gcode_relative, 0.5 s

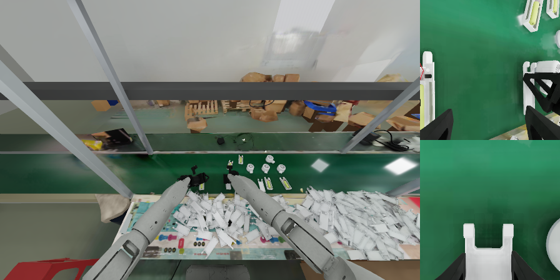R 655 -87 33, 40 5 -91, 0 -100 -6, 37. L 624 98 103, 47 -59 -66, -1 -75 67, 61. Base. Camera 157 62 927, 74 0 -67, 0 -100 0

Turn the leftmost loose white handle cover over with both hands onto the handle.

T1 G91 G1 X1.4 Y8.3 Z46.6 A18.6 B-0.1 C-0.2 S0.0
T2 G91 G1 X-5.8 Y-5.5 Z7.1 A-12.7 B0.3 C-0.4 S62.3
